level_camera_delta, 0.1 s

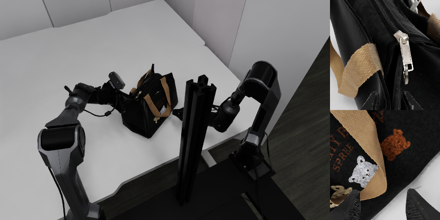R 58 846 646, -71 46 53, 68 64 36, 38. L -153 763 652, 57 66 48, 55 13 -83, 17. Camera 937, 0 79 61, 100 0 0

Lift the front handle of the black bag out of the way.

R479507517502499502501 L500500500500500500483
